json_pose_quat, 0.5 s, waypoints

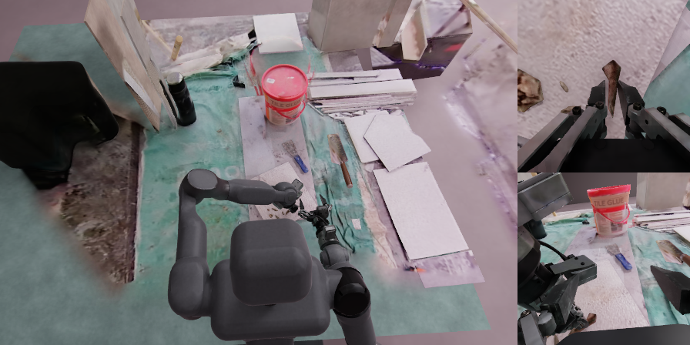R 419 -214 197, 95 14 -28, 15 -99 0, 88. L 428 -139 50, 17 -17 -97, -71 -71 0, 16. Camera -103 18 1442, 47 -1 -88, -5 -100 -2
{"right": {"position": [0.419, -0.214, 0.197], "rotation": [0.045, -0.798, -0.061, -0.598], "gripper": 0.088}, "left": {"position": [0.428, -0.139, 0.050], "rotation": [0.044, 0.918, -0.379, 0.112], "gripper": 0.016}}

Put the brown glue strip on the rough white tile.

{"left": {"position": [0.435, -0.151, 0.038], "rotation": [0.043, 0.918, -0.378, 0.112], "gripper": 0.000}}
